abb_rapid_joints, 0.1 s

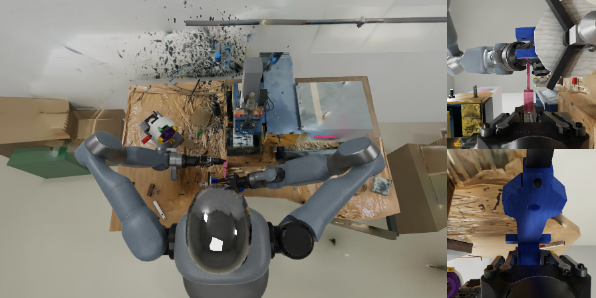R joints -143 -44 61 121 -125 -17 3, 251 32 99, 0 87 -50, -100 0 0, 34. L joints -36 -53 129 -97 33 -12 -68, 347 -8 179, -2 -100 0, 2 0 -100, 16. Camera -16 -15 1283, 36 1 -93, -1 -100 -1
T_ROB_R: MoveAbsJ [-143.2,-43.7,61.2,121.3,-124.6,-16.9,2.5], vmax, fine, tool0;
T_ROB_R: g_MoveTo 33.9;
T_ROB_L: MoveAbsJ [-36.4,-53.4,128.8,-96.6,33.2,-11.5,-68.2], vmax, fine, tool0;
T_ROB_L: g_MoveTo 15.7;

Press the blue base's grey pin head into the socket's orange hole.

T_ROB_R: g_MoveTo 17.9;
T_ROB_L: MoveAbsJ [-34.3,-51.9,127.6,-94.4,34.5,-12.2,-68.5], vmax, fine, tool0;
T_ROB_L: g_MoveTo 0.0;
